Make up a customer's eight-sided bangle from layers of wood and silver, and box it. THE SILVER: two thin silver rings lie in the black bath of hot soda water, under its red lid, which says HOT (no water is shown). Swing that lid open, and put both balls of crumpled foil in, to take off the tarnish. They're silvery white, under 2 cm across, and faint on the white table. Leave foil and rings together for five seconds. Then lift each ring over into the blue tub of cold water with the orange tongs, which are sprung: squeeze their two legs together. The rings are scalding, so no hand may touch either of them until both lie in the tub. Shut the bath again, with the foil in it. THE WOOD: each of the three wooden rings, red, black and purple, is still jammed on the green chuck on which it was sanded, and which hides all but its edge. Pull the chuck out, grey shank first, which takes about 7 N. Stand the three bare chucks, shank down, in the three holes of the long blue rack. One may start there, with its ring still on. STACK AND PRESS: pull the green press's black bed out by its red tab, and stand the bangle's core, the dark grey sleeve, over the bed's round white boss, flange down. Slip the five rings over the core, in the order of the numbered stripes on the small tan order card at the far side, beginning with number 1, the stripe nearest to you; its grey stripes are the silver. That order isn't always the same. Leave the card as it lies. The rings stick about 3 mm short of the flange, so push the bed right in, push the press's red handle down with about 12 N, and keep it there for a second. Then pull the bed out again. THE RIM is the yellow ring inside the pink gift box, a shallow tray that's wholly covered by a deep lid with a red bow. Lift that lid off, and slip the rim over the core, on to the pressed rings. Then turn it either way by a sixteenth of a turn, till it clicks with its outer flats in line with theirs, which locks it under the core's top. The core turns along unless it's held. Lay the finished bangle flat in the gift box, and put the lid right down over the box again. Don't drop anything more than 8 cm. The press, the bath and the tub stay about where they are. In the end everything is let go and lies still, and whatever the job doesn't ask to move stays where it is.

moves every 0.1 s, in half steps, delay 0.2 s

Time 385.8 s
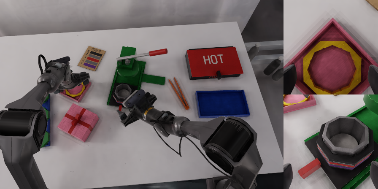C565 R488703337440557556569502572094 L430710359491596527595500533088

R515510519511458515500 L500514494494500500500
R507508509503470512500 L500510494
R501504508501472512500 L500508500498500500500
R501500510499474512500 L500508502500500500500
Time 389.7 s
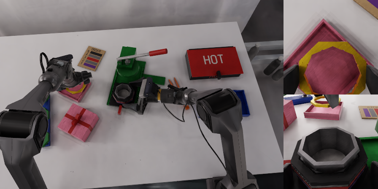C565 R486709349408534521523502597094 L434706359492596528597501526080

R494498496 L561468489502530498490
R494498498 L567472483502534498490
R496498498 L572474479502538498490
L559476482502532498490
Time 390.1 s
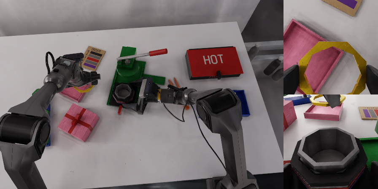C565 R486708349408534521523501597094 L444702358497595530600500509080

R500500498500500500476 L565474483504534498490
R500500498500500500476 L574472481506536498490
R500500500500500500487 L561474485506530498490
R500502500500500498489 L567472485508534499490
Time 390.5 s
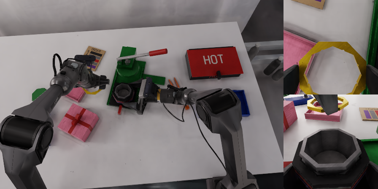C565 R486708349408533521522500598083 L454700355502595530600500490080

R500502500500500498489 L573470485508538497490
R502502500500500500489 L561472489508532497490
L563472489508530497490
L561472489508530497490
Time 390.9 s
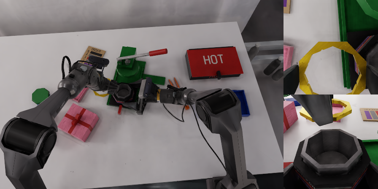C565 R486708348408533521522500598082 L465699352508595530596501471080

L561472489508530497490
L546472495508522497490
L538476499508516495490
L534480503508514495490
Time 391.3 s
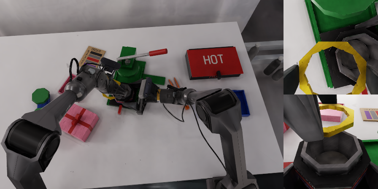C565 R486708348408533521522500598082 L473698349513595529590501456080

L534482503508514495490
L530486500508514495490
L528488500506512496490
L524490500506510496490
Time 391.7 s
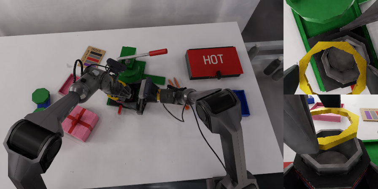C565 R486708348408533521522500598082 L478698348516594530586502449080

L522492500504510496490
L522494500504510496490
L518496499502508496490
L514496499
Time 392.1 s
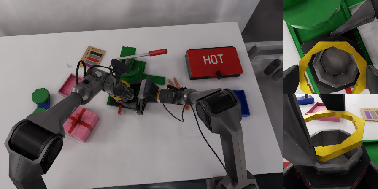C565 R486708348408533521522500598082 L481697348518593532583503444080

L508496501
L506496500
L506496502
L506496502
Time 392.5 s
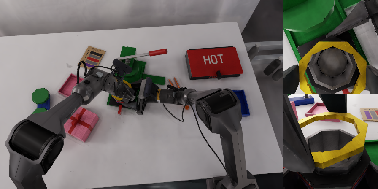C565 R486708348408533521522500598082 L482697348519593531582502443080

L504496500
L502496502
L502496502
hold
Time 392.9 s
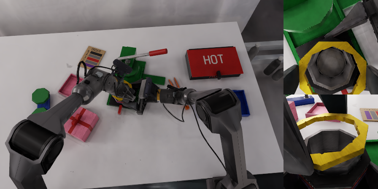C565 R486708348408533521522500598082 L483697348520593531582502442080

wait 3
L500500506500496500490
L501504510
L501504508
L498504506
L498504504
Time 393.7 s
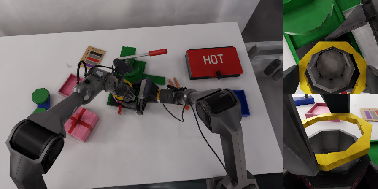C565 R486708348408533520522500598082 L483697348521593532582501443080

L498502502
L498502502
L498502502
hold
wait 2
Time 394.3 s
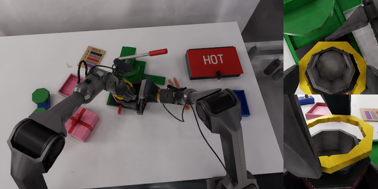C565 R486708348408533521522500598082 L484698349521593531582501443080

hold
L496502502500498502490
L494502504
L494504502
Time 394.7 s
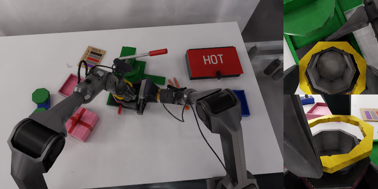C565 R486708348408533520522500598082 L483698349520593532583501444080

L496504500
L496508498498500500490
L496512498496500502490
L496514498
L496516496
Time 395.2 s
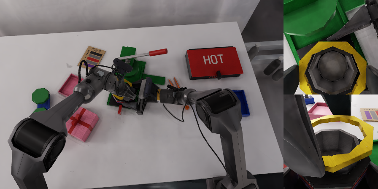C565 R486708348408533521522500598082 L483698349520593532583502444080

L496518496496500502490
L496520496494500502490
L496518496
L500512498
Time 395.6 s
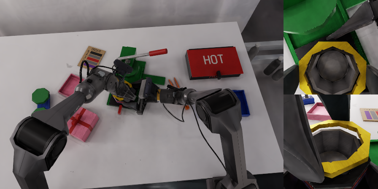C565 R486708348408533520522500598082 L483700349519593530583501444080

L502514498498502502490
L502512500494502504490
L502506500492500505490
L500508498490500505490
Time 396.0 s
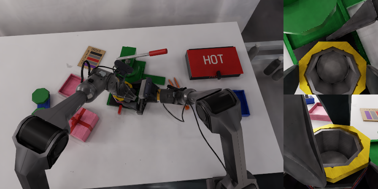C565 R486708348408533520522500598082 L483702349518594529583501444080

L500514498490500505490
L500512498492500503490
L498510498494500504490
L498510498
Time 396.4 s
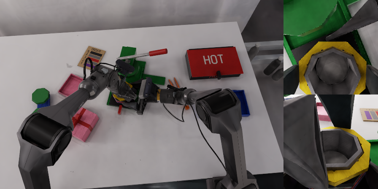C565 R486708348408533521522500598082 L483703350516596525583501444080

L498510498
L498510498
L498510498
L498510498
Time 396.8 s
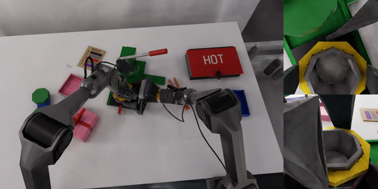C565 R486708348408533521522500598082 L483703350515596523583500444080

L500508498
L500508498
L498508498
L498508498
L500508498500512500490
L500508498500524500490
L500506498500534502490
L500506498500538502490
L500508498500538502490
L500508496500540502490
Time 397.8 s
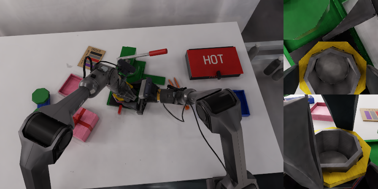C565 R486708348408533521522500598082 L484703349517596522576501435080

L500506496500540502490
L500506496500540502490
L500506496500530500490
L500506496498518500490
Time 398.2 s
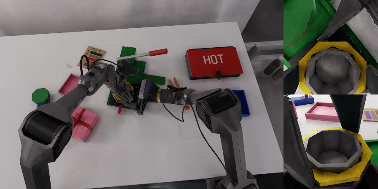C565 R486708348408533521522500598082 L484703349521596518563501422080

L500506496498510500490
L500508496498506500490
L500508498
L500506498
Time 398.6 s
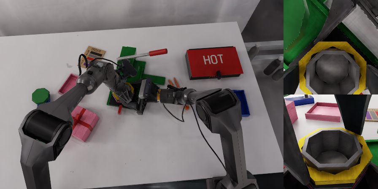C565 R486708348408533521522500598082 L484703349522596516556501417080

L500506496
L500506496
R498500500500500500515 L500506498
R498500500500500500515 L498506498
R498498500500500500510 L500506498
R498498500 L498506496
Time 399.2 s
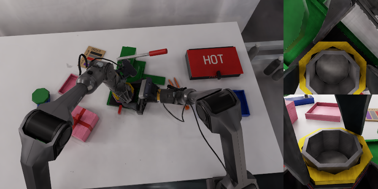C565 R486708348408533521522500598090 L484703349523596516556501417080

L498506496
L498506498
R522486496498508494500 L498488498
R545472491495516488500 L498470500
R555464492495520486500 L469458506498494500490
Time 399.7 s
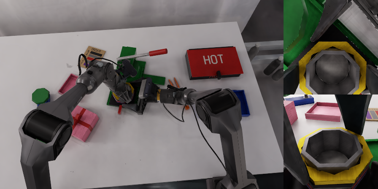C565 R486708348408534521522501598095 L484703349523596516555501416080

R558458500497522488500 L445448512500486500490
R550464502497520490500 L435444515502482500490
R546468501499520490500 L412446521504476500490
R546470501499520492500 L388448528504470502490
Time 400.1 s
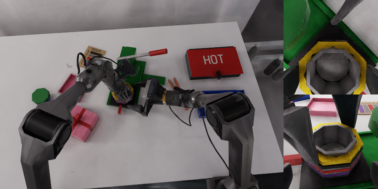C565 R493704345413541527530501595095 L483703349523596513556498417080

R546470501499520492500 L374454529506468502490
R536476505500516494500 L421460516506478500490
R524484506500510496500 L437458511506480498490
R514490507 L437458513508478497490
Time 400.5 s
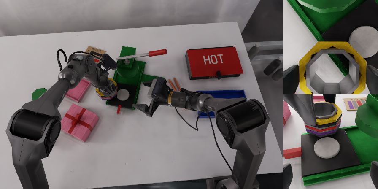C565 R500699344418546534538501592095 L465701353518597515568499427080

R510492507 L423456516510472497490
R508492507 L437458515510478497490
R508492505 L438458519510478497490
R508492505 L432458521512476497490
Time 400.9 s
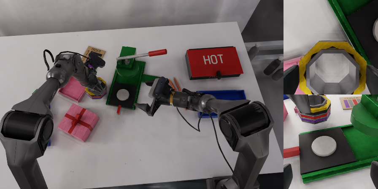C565 R501699345419547535541501591095 L454701354516597516576498435080

R506494504 L428458521512474497490
R504498502 L438458519512478497490
L451466516512482497490
L463472515512486497490
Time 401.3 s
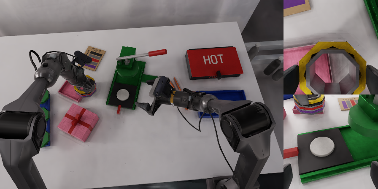C565 R502698345419547537542500591095 L443701356514597519583499444080

L471476514512488497490
L475476512510488497490
L479478510510490497490
L483478511510492497490
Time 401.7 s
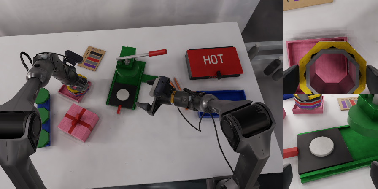C565 R502698345420547537542500591095 L436701358512597522587500450080

L485480511508492497490
L487480511508492499490
L487480509508492499490
L489478509508494499490
